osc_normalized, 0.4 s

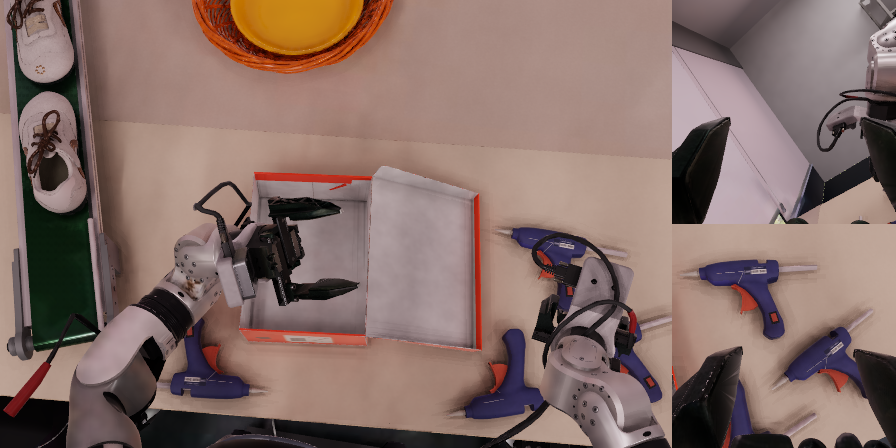R 300 -291 144, 58 -28 -76, -23 -96 17, 65. L 291 -6 289, 2 -87 49, -74 -34 -58, 72. Camera 78 -32 1002, 32 5 -95, 14 -99 0

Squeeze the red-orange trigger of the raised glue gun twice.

done
